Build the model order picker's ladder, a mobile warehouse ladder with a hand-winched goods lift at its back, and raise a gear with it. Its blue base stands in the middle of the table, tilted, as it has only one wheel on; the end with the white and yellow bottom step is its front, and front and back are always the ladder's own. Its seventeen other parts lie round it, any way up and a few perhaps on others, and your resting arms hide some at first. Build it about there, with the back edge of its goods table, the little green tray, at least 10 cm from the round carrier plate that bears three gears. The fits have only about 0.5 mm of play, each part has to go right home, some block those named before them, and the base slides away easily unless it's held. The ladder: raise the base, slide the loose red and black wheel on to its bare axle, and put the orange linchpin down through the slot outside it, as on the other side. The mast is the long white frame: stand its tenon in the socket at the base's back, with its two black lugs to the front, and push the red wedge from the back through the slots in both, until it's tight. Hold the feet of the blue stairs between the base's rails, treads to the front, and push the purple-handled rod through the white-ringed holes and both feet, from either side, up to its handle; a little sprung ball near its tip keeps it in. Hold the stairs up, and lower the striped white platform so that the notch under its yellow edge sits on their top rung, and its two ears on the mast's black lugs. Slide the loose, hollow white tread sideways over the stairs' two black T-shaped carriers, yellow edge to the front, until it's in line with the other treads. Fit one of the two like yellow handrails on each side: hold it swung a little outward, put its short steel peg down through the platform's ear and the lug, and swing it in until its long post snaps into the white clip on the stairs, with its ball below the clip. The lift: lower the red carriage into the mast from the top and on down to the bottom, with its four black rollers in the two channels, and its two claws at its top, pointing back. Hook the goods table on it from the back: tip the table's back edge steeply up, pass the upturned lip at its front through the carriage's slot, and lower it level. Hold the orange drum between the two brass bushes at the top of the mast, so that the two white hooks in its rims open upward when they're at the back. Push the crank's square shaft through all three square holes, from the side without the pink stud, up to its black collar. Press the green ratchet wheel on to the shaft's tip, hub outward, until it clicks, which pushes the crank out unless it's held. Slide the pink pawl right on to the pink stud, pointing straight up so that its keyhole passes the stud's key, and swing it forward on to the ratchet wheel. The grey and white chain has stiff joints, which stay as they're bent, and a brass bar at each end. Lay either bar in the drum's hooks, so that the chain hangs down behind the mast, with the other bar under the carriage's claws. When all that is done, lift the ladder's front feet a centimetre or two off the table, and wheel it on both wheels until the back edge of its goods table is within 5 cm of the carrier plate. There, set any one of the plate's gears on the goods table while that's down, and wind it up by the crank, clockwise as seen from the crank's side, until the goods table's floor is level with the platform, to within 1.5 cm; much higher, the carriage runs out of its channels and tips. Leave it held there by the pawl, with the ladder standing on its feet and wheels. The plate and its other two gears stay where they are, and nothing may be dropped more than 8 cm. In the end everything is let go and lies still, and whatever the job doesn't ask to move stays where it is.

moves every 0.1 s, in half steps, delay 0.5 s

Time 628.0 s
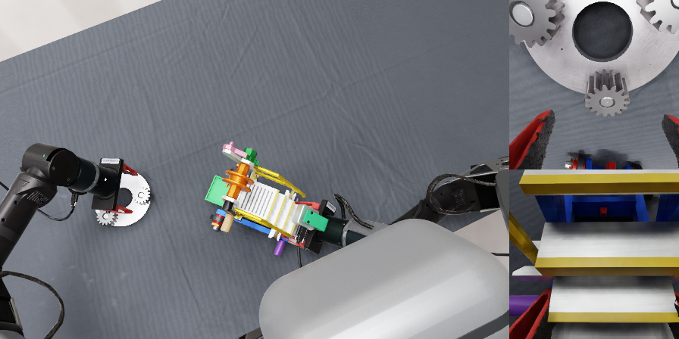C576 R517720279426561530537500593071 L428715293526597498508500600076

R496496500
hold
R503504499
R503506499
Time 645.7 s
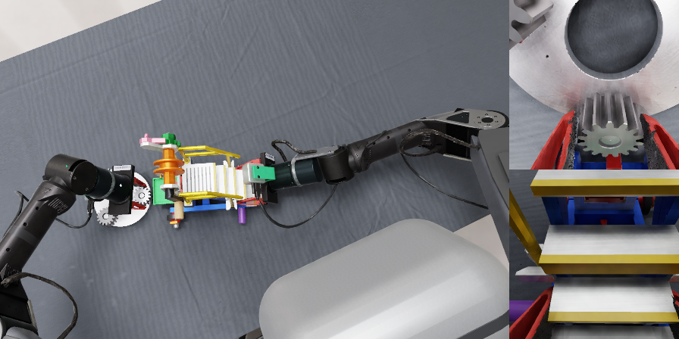C576 R487720298414550493492500600071 L431726292525597500500500600042

L498452508
L498460510
L498460510502492501490
L502458510503484499490
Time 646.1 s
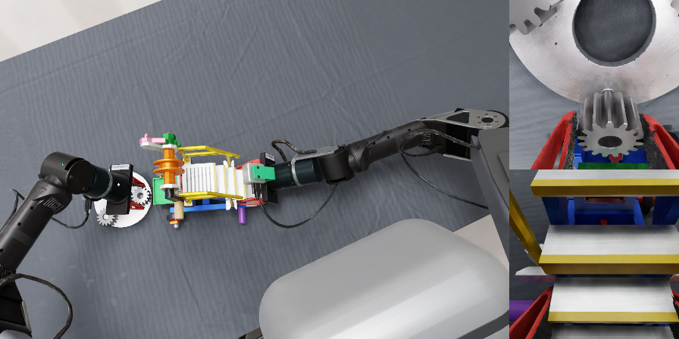C576 R487720298414550493492500600071 L431721291525597500500500600042

L504460511505486498490
L506470511504494500490
L513476510
L517478510
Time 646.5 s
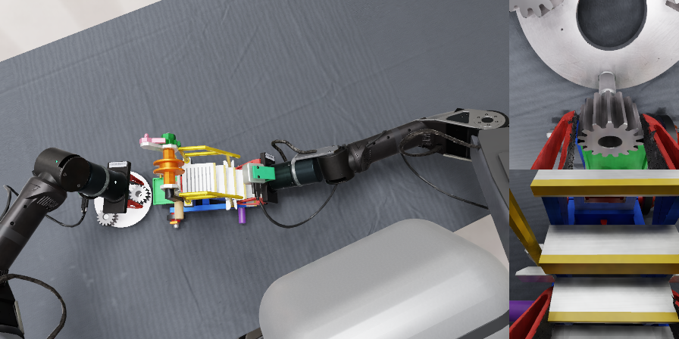C576 R487720298414550493492500600071 L432716291526597500498501600042

L517480512
L514480513
L512482512
L510484511
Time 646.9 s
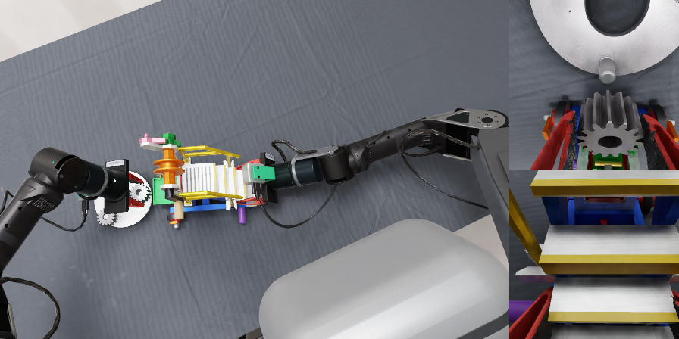C576 R487720298414550493492500600071 L434712292527596502491501600042

L510486511
L511488509
L511488509
L509490509
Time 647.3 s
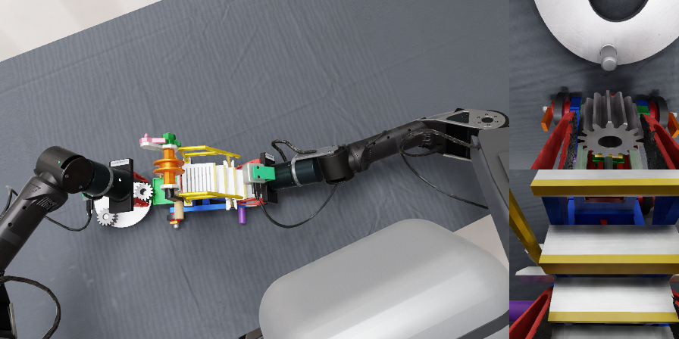C576 R487720298414550493492500600071 L437711292527596502491501600042

L509490509
L509490509
L509492509
L507492508
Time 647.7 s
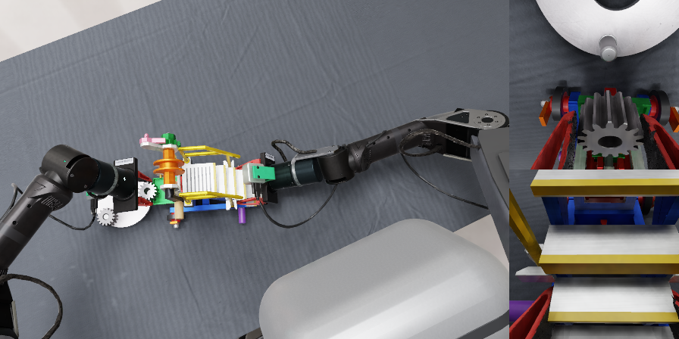C576 R487720298414550493492500600071 L439711292527596502491501600042

L507492508
L506492507
L506492507
L507492508
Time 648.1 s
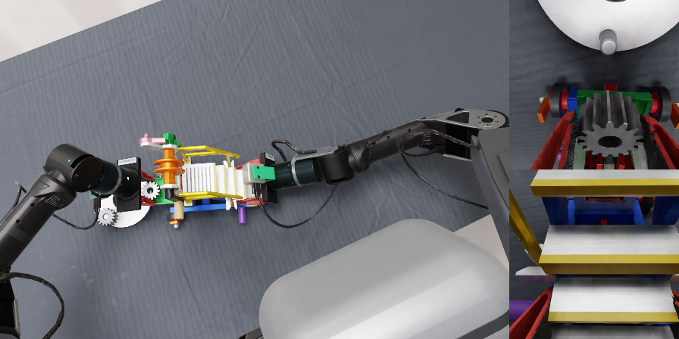C576 R487720298414550493492500600071 L440711293526596502491500600042

L507492508
L507492508
L507494508
L507494508
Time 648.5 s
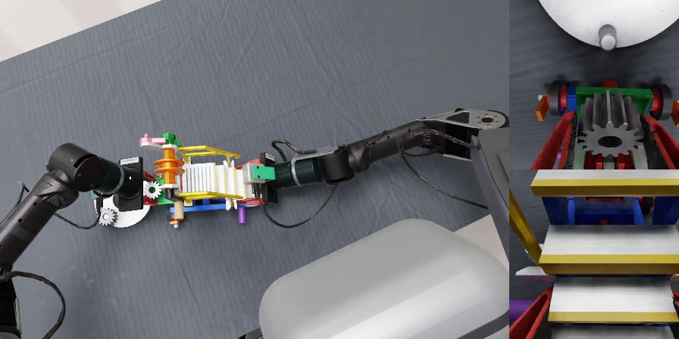C576 R487720298414550493492500600071 L441711293526596502491500600042

L508492506
L506492505
L506492507
L503492508
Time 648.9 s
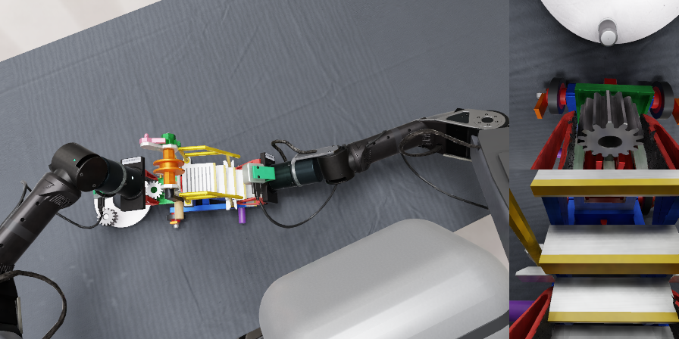C576 R487720298414550493492500600071 L442711293526596502491500600042

L503492508
L501492507
L499492506
L499492506
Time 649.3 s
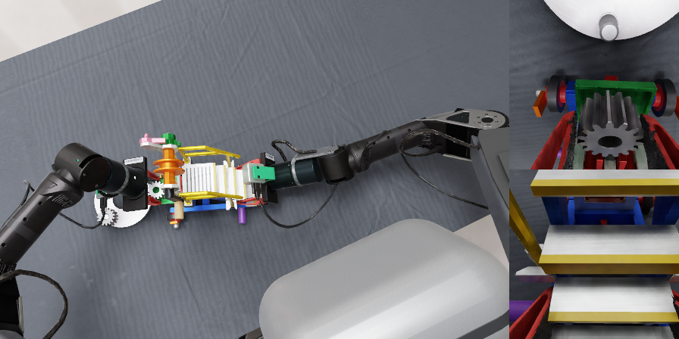C576 R487720298414550493492500600071 L443712293526596502491500600042

L499492506
L500494504
L499496502
hold
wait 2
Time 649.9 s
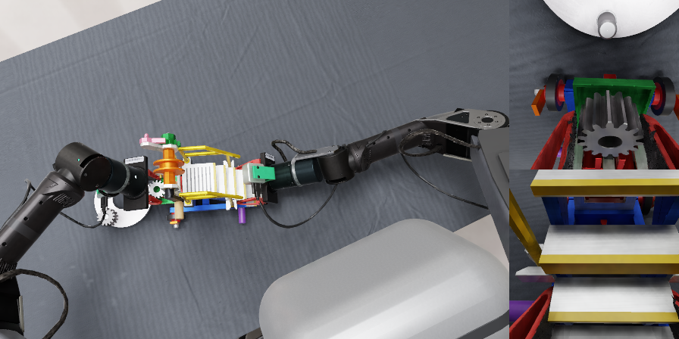C576 R487720298414550493492500600071 L444711293526596502492500600042

L504502500
L508504502
L508506502
L508508502
L506510501
L505512498
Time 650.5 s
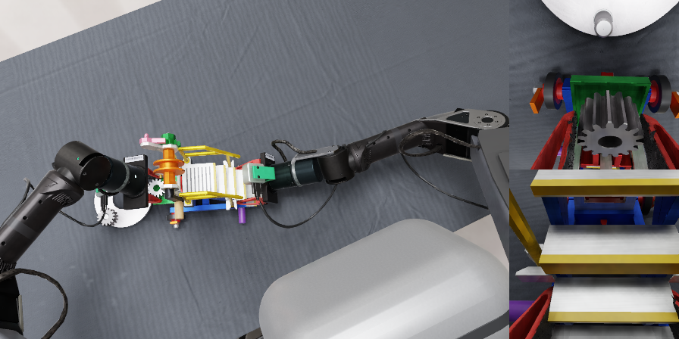C576 R487720298414550493492500600071 L444711294526596503492500600042

L503514497
L501514498
L503512499
L501512498
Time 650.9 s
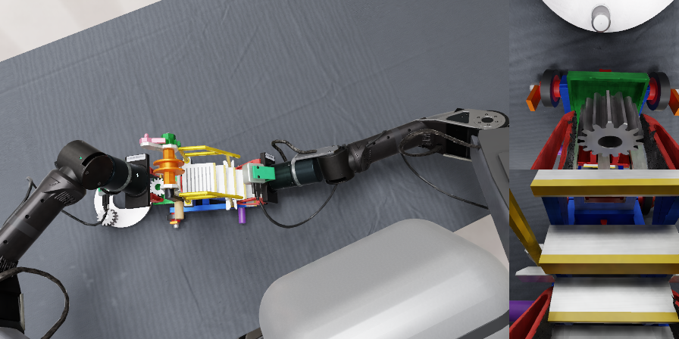C576 R487720298414550493492500600071 L445711294526596503492499600042

L501512498
L499512497
L499512497
L499510497
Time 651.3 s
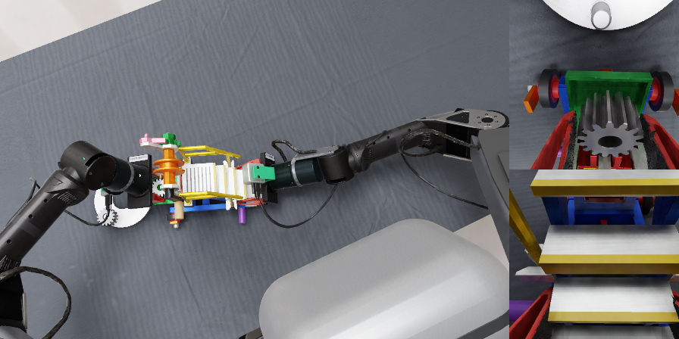C576 R487720298414550493492500600071 L445712294526596503492499600042

L499510497
L501512498
L499512497
L499512497
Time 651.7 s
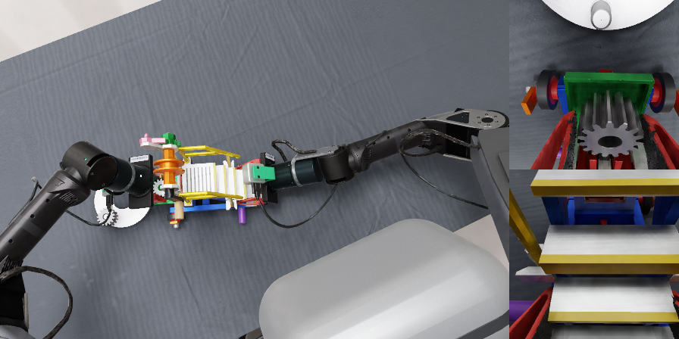C576 R487720298414550493492500600071 L446713294526596503492499600042

L499512497
L501510498
L501510498
L498508499
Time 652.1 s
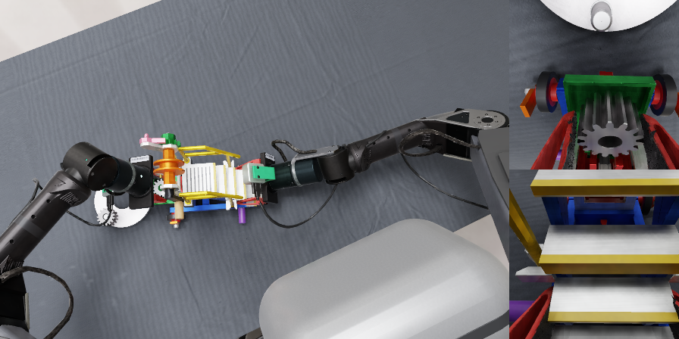C576 R487720298414550493492500600071 L446714294526596503492499600042

L498508499
L499506497
L501506498
L501506498
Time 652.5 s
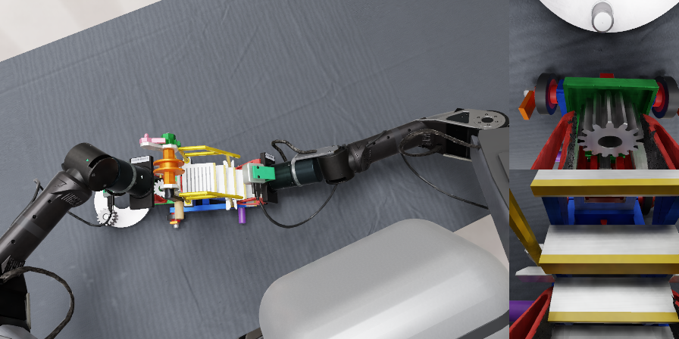C576 R487720298414550493492500600071 L446714294526596503491499600042

L501504498
hold
L500504500501502498514
L500504500501502498512
L498504499500498500510
hold
L497496497
L495492496
L493480497
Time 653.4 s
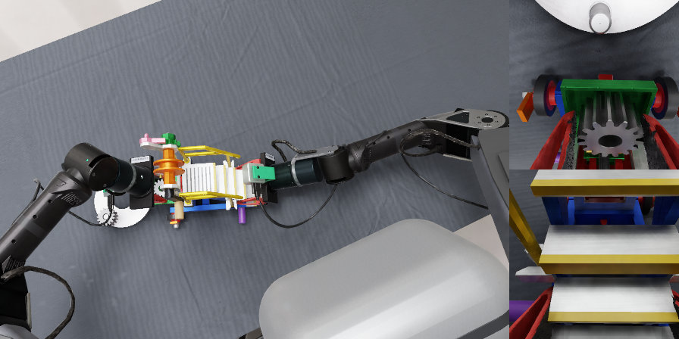C576 R487720298414550493492500600071 L445715295527596504492499600052

L490472498
L487464500
L485464500
L489474499
L489474499502502501500
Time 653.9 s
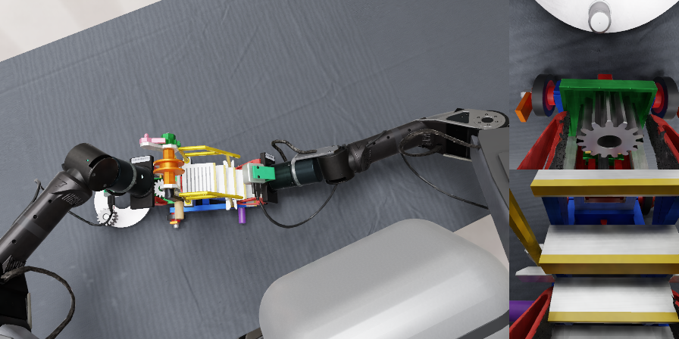C576 R487720298414550493492500600071 L446714294527596503492499600053

L491470496502504501500
L488464497504504502500
L488464497
L489464495502504501500
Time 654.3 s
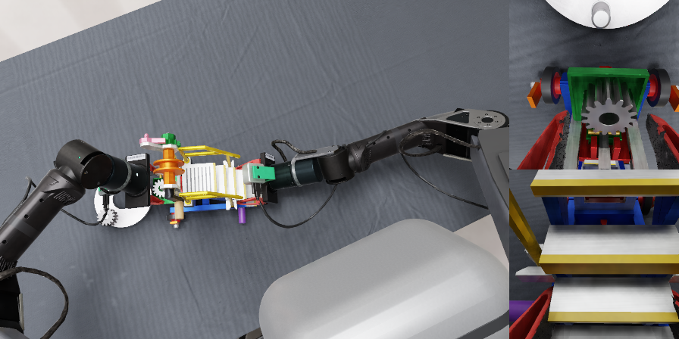C576 R487720298414550493492500600071 L444709294527596503492499600053

L489464495503506503500
L490474498
L493474497504506502500
L495472491505510502500
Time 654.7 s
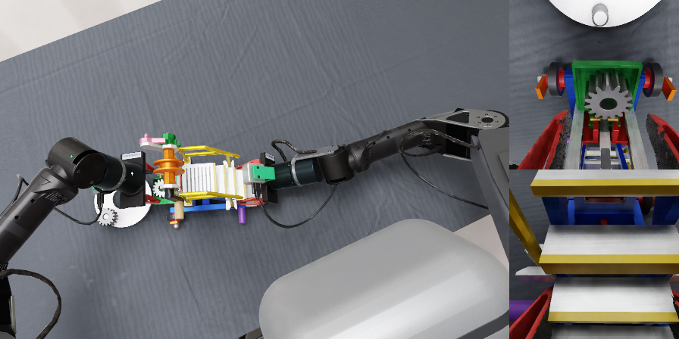C576 R487720298414550493492500600071 L444704294527596504493498600053

L496466489506512505500
L494464489506512505500
L493464490508512506500
L492466490508510506500
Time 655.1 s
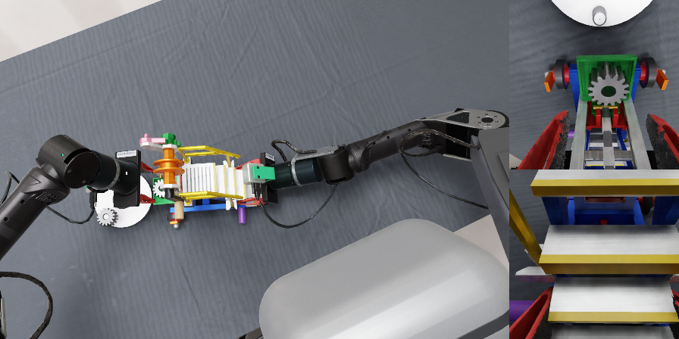C576 R487720298414550493492500600071 L443699293526597504497497600053

L494468489508512506500
L495468487508514506500
L497468488510516507500
L497468488510516507500
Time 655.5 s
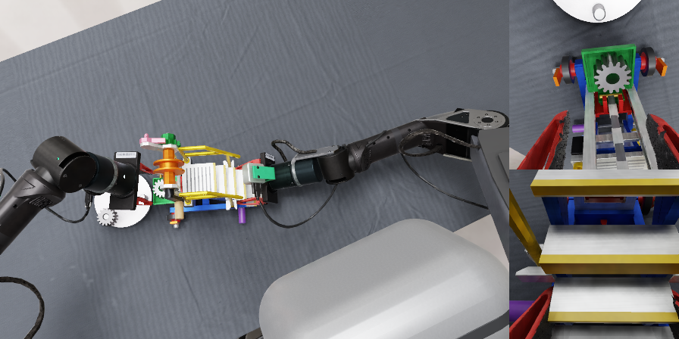C576 R487720298414550493492500600071 L443694291524597506505493600053

L496476489506512505500
L497476488506512505500
L500474485510516507500
L500470485512518508500
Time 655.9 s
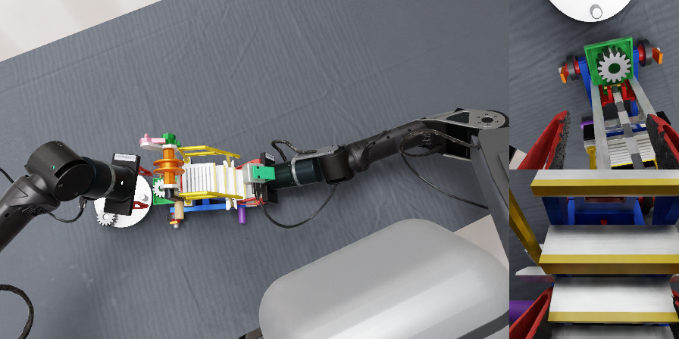C576 R487720298414550493492500600071 L444688289521597509515487598053

L500472487510516507500
L500472485510516507500
L503472484512518508500
L503470484512518508500
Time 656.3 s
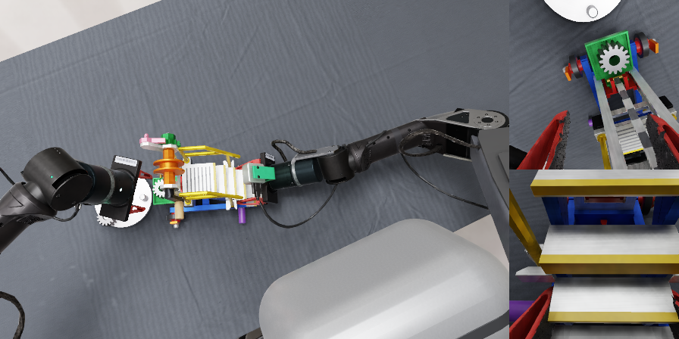C576 R487720298414550493492500600071 L444684287519597512525483595053

L501476487509514504500
L501476487511516505500
L503476484512520508500
L505474480514520508500
